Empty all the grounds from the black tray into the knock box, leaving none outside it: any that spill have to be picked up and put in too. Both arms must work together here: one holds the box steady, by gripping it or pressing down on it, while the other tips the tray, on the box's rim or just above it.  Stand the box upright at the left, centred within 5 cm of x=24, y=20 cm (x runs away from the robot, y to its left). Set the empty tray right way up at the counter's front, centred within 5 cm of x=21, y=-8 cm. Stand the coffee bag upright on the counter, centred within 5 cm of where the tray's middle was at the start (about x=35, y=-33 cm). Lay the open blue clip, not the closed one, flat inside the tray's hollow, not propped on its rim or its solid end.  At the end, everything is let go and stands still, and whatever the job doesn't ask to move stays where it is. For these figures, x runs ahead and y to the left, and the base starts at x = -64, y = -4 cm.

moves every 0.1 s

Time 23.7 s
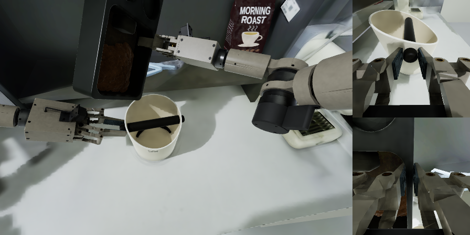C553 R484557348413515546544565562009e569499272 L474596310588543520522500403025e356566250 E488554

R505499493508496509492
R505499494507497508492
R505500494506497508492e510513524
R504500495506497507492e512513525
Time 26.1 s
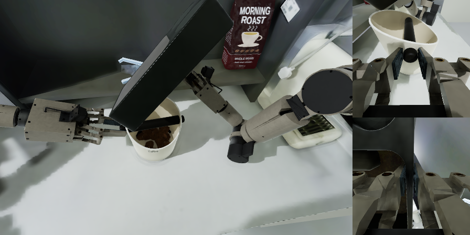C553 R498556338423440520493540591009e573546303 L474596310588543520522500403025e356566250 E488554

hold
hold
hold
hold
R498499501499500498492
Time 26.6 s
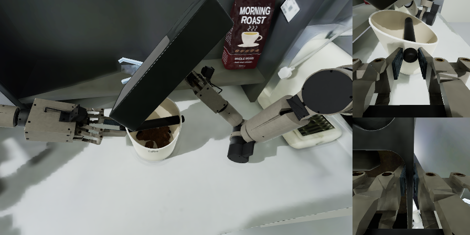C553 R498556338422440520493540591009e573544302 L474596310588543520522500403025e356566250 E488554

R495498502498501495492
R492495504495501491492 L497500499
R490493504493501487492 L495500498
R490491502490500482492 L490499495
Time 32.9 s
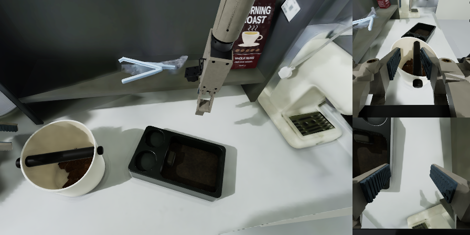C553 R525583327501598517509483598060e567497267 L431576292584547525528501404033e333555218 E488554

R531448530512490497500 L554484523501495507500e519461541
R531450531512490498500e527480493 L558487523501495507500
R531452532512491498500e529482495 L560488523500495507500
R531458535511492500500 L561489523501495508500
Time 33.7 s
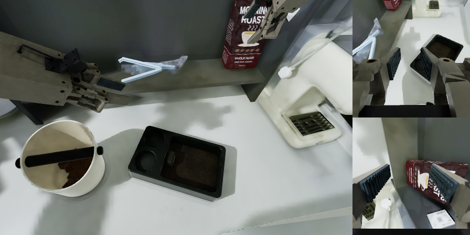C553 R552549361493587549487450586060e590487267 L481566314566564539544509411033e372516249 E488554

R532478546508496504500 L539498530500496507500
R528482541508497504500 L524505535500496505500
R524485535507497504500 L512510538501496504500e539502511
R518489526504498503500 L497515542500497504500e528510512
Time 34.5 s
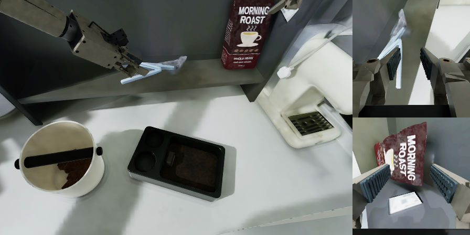C553 R565539381484579559486439578060e602489275 L482576349554571545551516415033e400525261 E488554

L490513526499499501500
L493508517
L497505509
L499503504
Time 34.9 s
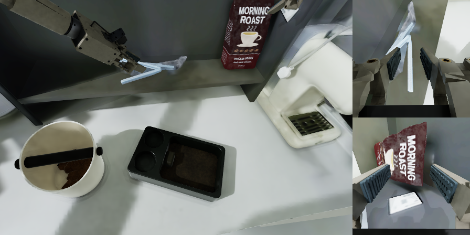C553 R565540381484579559486439578060e602489275 L480579355553572545551515416033e405532264 E488554

hold
hold
hold
R499502502500500500516 L499502501500499501500
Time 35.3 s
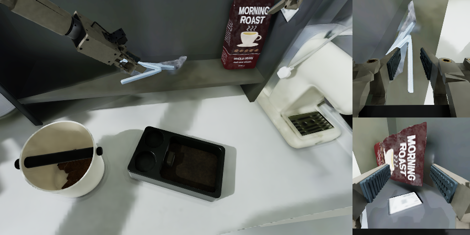C553 R565540381484579559486439578062e602489276 L480580356553572545552515416033e406533264 E488554

R499505504500500500516 L499504501
R498510506500501500511 L499508502
R497513509 L498511503
R496516512 L498513503501499500500
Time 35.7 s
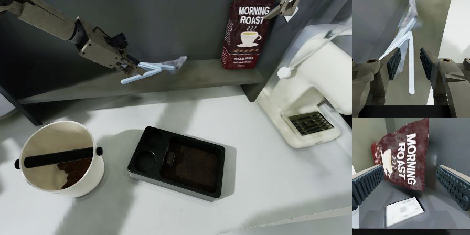C553 R564544385484579560487439578075e601491278 L479583357552572546552516416033e405534265 E488554

R496519513 L499514503
R496519513 L499513501
R497517512 L499513501
R498514510 L500509500
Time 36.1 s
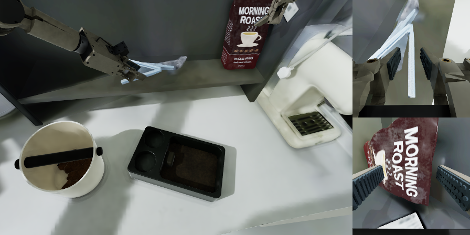C553 R562551390484579560487439578075e600495283 L479589357552572547553517417033e404536265 E488554

R498512508 L500507500
R498508506 L500505500
R499506504 L500503500
R499504502
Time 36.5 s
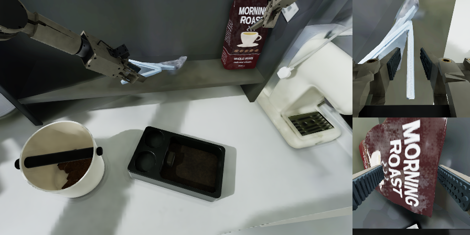C553 R562554392484579560487439578075e599497285 L479590357552572547553516417033e404536265 E488554

R500502501
hold
hold
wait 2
R500500498499501499460 L499501499499499500468
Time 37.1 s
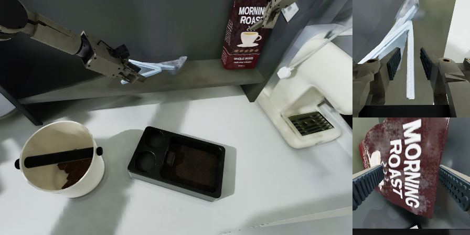C553 R562555392485579559487439578071e599497285 L479590357552572547553516417028e404536265 E488554

R501500496498501499460 L499501499499499500468
R501501492497499499460 L498501500500500501478
R502501489496499499460 L499501500500501500490
R504500484494499499460 L499500499500500500490
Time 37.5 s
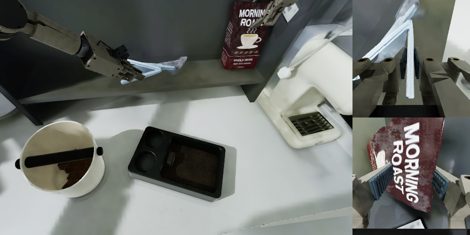C553 R562554388485582555485443581050e598497285 L479590357551572547553516417011e403536265 E488554

R504501480492499499460 L499500499499500500490
R504503479491500499460 L499498499
R505504479491500498460 L500497499
R505503480492499498460 L501492494
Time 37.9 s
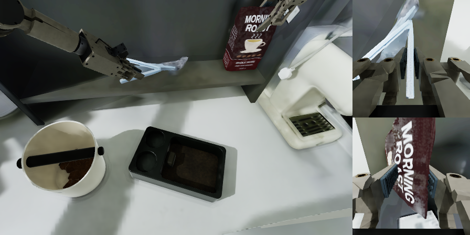C553 R564553379487588545484453587036e598497285 L479588356552572546552516416011e403535265 E488554

R505501481493499499463 L502489490
R504499483494500499466 L506488482
R502497484495500499467 L509487475500502500490
R496495483496500500469 L515490467499506500490
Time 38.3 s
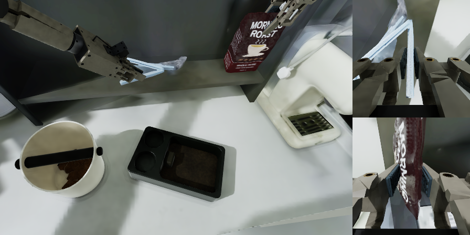C553 R565552371488592537482461590029e598496284 L482583347553572544550516415011e399527262 E488554

R491493481497500500471 L522494461499508499490
R488494475495499500472 L528501457499511499490
R488495470493499499472 L531507454498513500490
R491498465491500499490 L532512453498512500490e503493497
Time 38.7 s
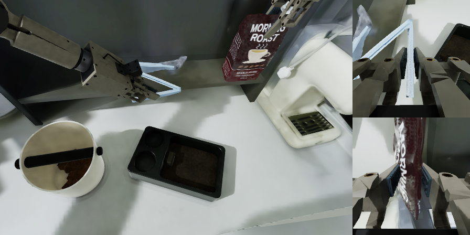C553 R561550359488595528481470594029e596494281 L495584328560573533535514407011e397523260 E488554

R493501460489500499490 L533514452499511499490e505493498
R498510464489500498490 L530517453499509500490
R503519469490500498490 L528519453499507500490
R503531478491500498490 L527519453499506500490
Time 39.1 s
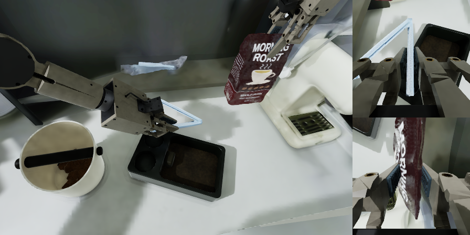C553 R561557344491599512480486597029e596492279 L508592308564573525523513403011e400521259 E488554

R502539486491500498490 L526519453499506500490
R502540494493500499490 L522517461500505500490
R501539501496501500490 L518515467500504500490
R500531502497500499490 L513510475
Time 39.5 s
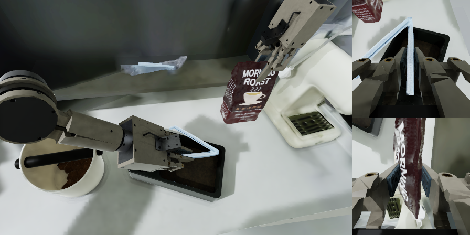C553 R561573343493600504481495598029e596495282 L517598292566572520516513402011e405520259 E488554

R500523501497500499490 L510507483499502500490
R500512501 L505504492
R500503500 L501501498
hold
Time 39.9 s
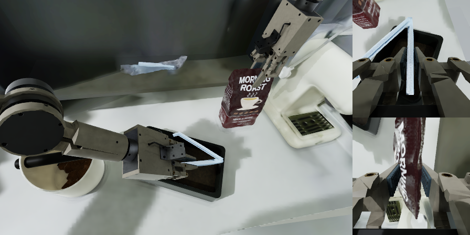C553 R561578343493600502480497598029e595497284 L519600289566573519515512402011e407520259 E488554

hold
R500501500 L499503500
R499503500499502500490 L498505500
R499505500498503499490 L498511500
R500507500 L498516500500501500490
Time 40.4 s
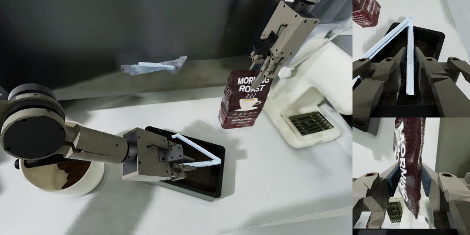C553 R561579343494600501483498599029e595498285 L518603289566572519514512402011e407522260 E488554

R500508500499501500490 L498520500
R499507500498502500490 L498522500
R499506500 L499521499
R500505500 L500520499
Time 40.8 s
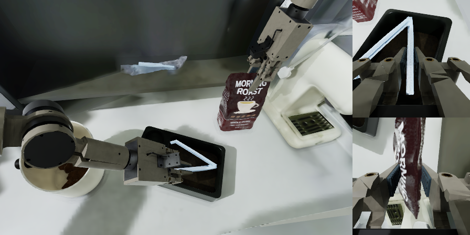C553 R560582343494600499485500599029e594499287 L518612289567572518514512402011e407527262 E488554

R500502500 L500515500
R500501500 L500510500
L500507500
L500505500
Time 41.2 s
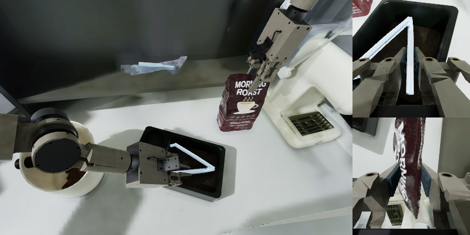C553 R560582343494600499485500599029e594499287 L518616289567572518514512402011e408530263 E488554

L500502500
hold
hold
hold
R500500500500500500540 L500500500500501500514
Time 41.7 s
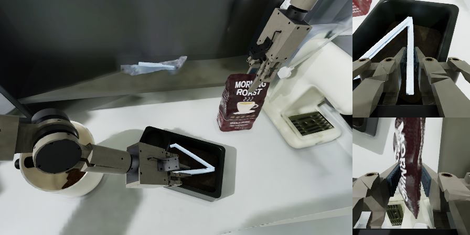C553 R560582343494600499485500599031e594499287 L518616289567573518514512402011e408530263 E488554

R500500500500500500540 L500500500500501500511
R500500500500500500540 L500500500500500500509
R500500500500500500524
R501499500500500500509
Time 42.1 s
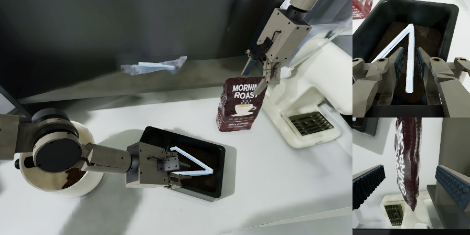C553 R560582343494600499485500599074e594499287 L518616289567573518513512402021e408530263 E488554

hold
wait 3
R500499500 L500499500
R500498500 L500498500
R500491500 L499492500
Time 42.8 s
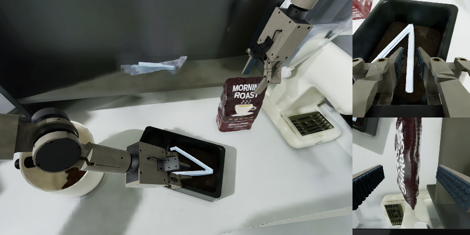C553 R561581343494600499485500599075e594499287 L518616289567573518513512402021e407530263 E488554

R500485500 L499487499
R500478496 L497479499
R501472493 L495473498
R502470490 L491467496
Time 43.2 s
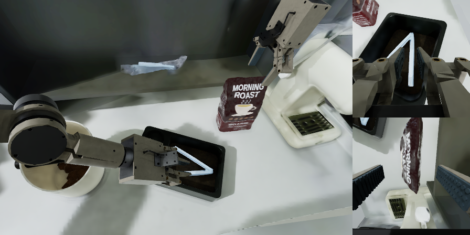C553 R561571341494600498485501599075e594497285 L516606288566573517513512402021e404523260 E488554

R502470487 L488463495
R502475486 L488466495
R502481487 L489471494
R501489491 L491479495
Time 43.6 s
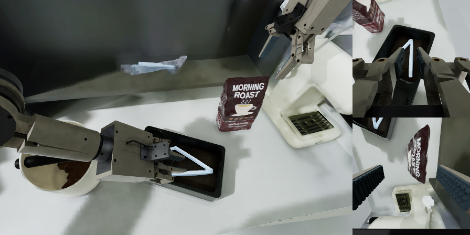C553 R562562335494600499485500599075e595493280 L511593286566573518513512402021e399515256 E488554

R501495496 L493485497
R501498498 L497493499
hold
hold
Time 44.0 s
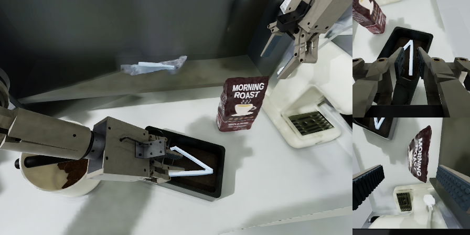C553 R562561335494600499485500599075e595493279 L510590285567573518513512402021e397513255 E488554

hold
hold
hold
hold
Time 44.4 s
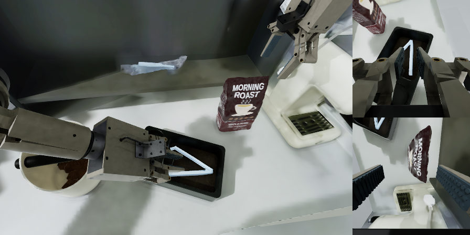C553 R562561335494600499485500599075e595493279 L510590285567573518513512402021e397513255 E488554

hold
hold
hold
hold
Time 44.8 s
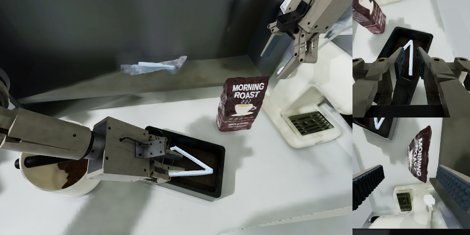C553 R562561335494600499485500599075e595493279 L510590285567573518513512402021e397513255 E488554

hold
hold
hold
hold
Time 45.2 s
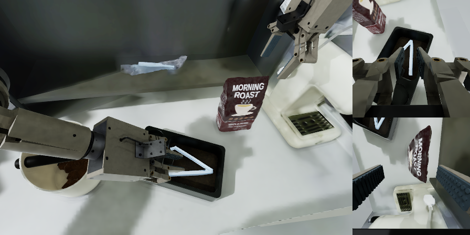C553 R562561335494600499485500599075e595493279 L510590285567573518513512402021e397513255 E488554

done
